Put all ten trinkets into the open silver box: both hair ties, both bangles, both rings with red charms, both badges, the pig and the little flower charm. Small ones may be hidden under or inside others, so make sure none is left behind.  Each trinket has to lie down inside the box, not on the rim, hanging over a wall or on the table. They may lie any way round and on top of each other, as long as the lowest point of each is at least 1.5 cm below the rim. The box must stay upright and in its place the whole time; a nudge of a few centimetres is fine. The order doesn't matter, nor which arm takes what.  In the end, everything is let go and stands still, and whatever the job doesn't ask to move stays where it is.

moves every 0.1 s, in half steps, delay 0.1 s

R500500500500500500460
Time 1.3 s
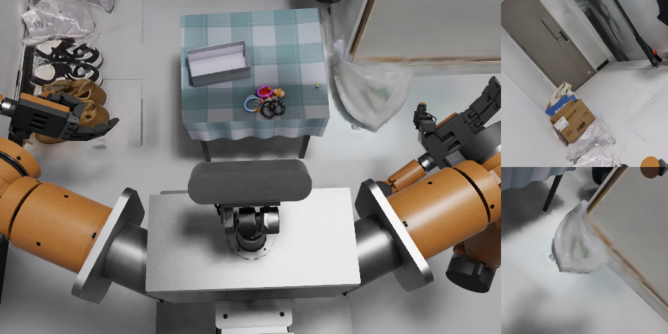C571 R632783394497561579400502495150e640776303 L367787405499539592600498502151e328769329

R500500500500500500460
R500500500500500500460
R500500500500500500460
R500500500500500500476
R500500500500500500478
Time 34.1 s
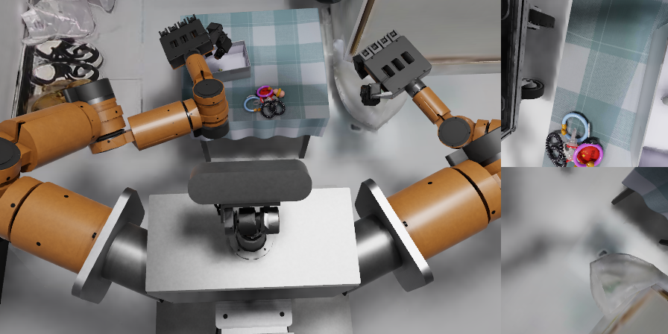C571 R580788420492599507495507400034e685741342 L468792445545589495422542546032e412746359

L500474500500500500537
L502472502500500500512
L502480502
L500492500
hold
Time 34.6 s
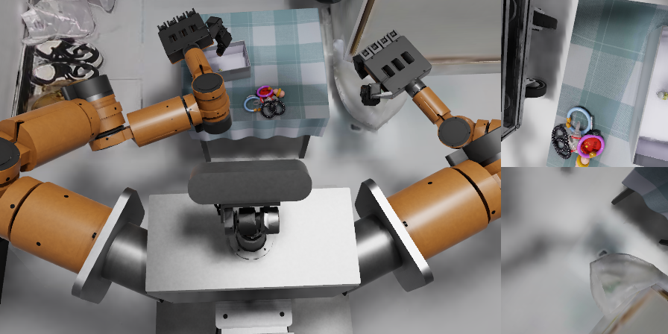C571 R580788420492599507495507400034e685741342 L468786445545589495422542546069e412745361

hold
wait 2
L502500502e500500500
L508498505502504500500e498502500
L517496509504510500500e496504500
L523498512504514502500e494504500
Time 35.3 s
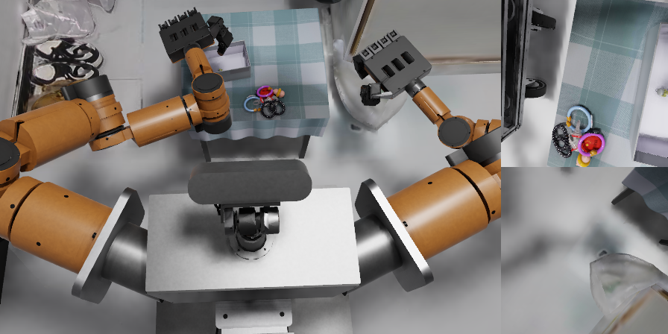C571 R580788420492599507495507400034e685741342 L469786446545589495423541548069e412745361

L529496516504520502500e496502502
L535492520506524504500e494504502
L539492519508526503500e494504500
L543492517508530505500e494504500
L547494517509532507500e494504502
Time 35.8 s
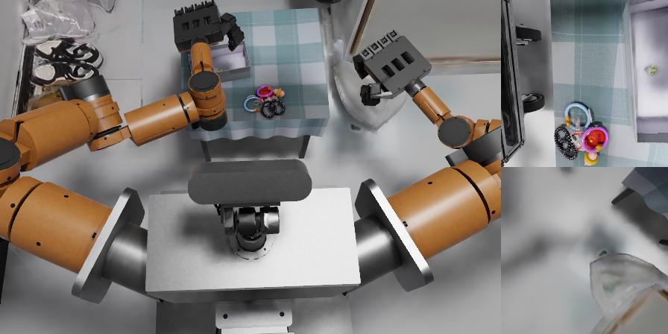C571 R580788420492599507495507400034e685741342 L479784450540591491435536567069e410746361

L551494513511534507500e494504502
L551494509513538509500e490506503
L552496502513540511500e490506503
L552498496513540513500e492506501
L549500491513542513500e492506501
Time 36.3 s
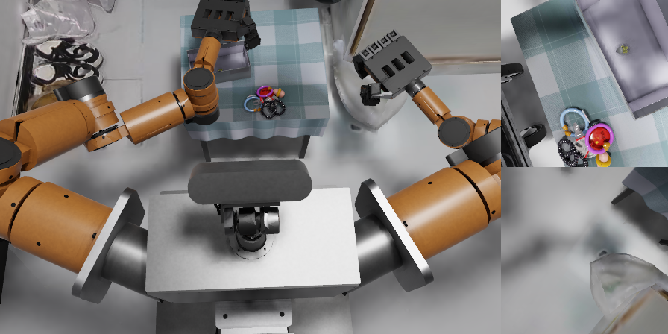C571 R580788420492599507495507400034e685741342 L494782452527596489461522590069e408748362

L547504485513542515500e490506503
L543508479513542515500e490504503
L540512473513542515500e490506503
L534518470513542517500e490506501
L530522466513542517500e490506501
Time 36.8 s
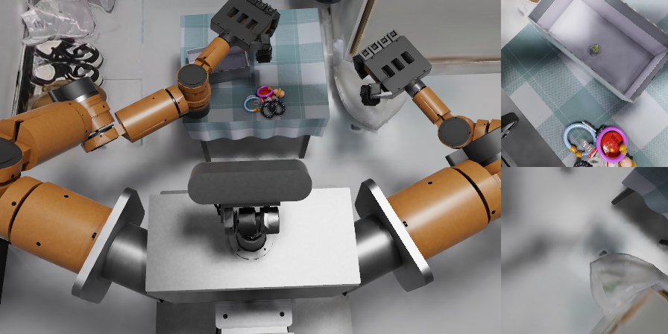C571 R580788420492599507495507400034e685741342 L506784446509599494499506600069e405750362

L525524462513540515500e490506501
L517528459513540517500e490506501
L511530459511538517500e490504503
L509528459509534513500e492504503
L505528460507530512500e492504503
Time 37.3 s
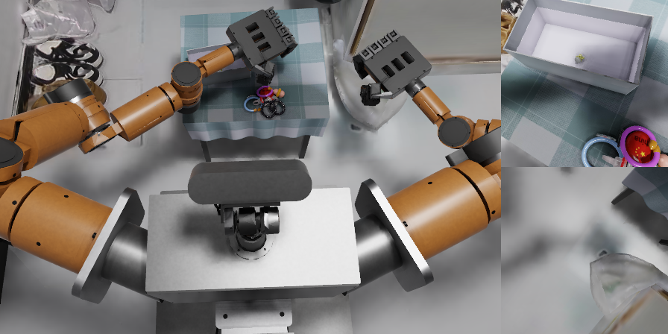C571 R580788420492599507495507400034e685741342 L512791435493600507537496593069e402751362

L499528462505528512500e492504501
L496524468507526512500e494504500
L496522472505522508500e494502500
L496518476502516506500e496502500
L497512482502510506500e496502500
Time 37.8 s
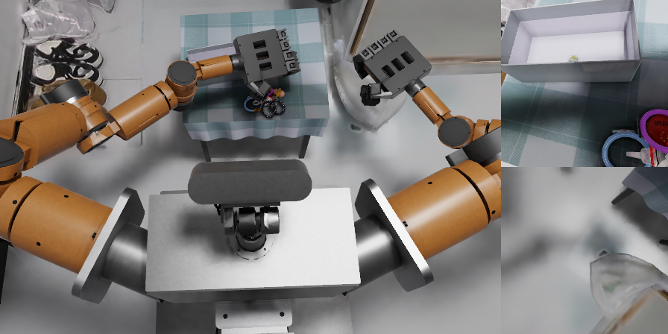C571 R580788420492599507495507400034e685741342 L512797426486598515558496581069e401752363

L497508492502506504500e498500500
L498504498e500500500
hold
hold
hold
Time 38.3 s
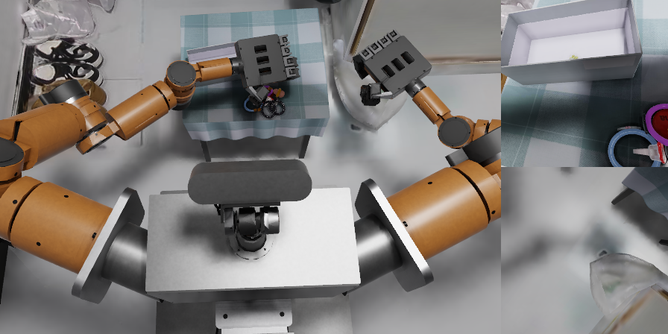C571 R580788420492599507495507400034e685741342 L511798424485597517562496579069e400752363

hold
L492508505498500500500
L485514509496500502500
L483516509
L483516511498500502500
L483520511496500502500
L483518511496498502500
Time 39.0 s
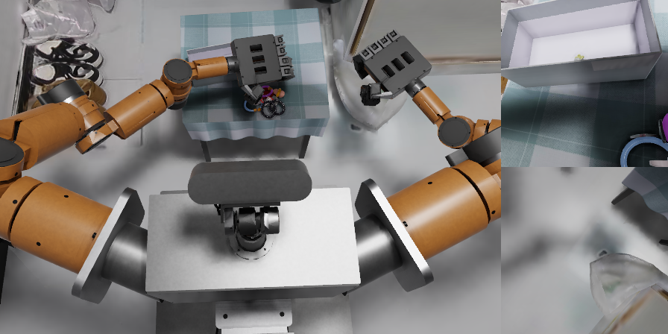C571 R580788420492599507495507400034e685741342 L508802427483598514562499579069e400752363

L483518509496498502500
L483520509496500502500
L490512507
L496516504
L498524502
